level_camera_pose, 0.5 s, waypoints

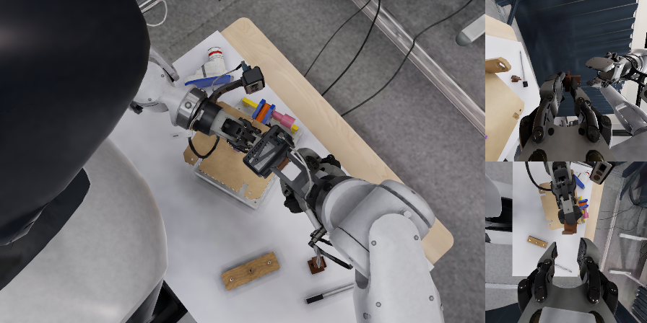R 84 735 182, -31 82 48, 67 -17 72, 40. L 54 790 234, 88 2 -47, -6 -98 -17, 10. Camera 1115, 0 96 26, 100 0 0
R521684296469582548567483572040 L513697308588502453494402483010

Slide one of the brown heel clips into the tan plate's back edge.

R518692300467582548567485572040 L514697309588502453493402484000
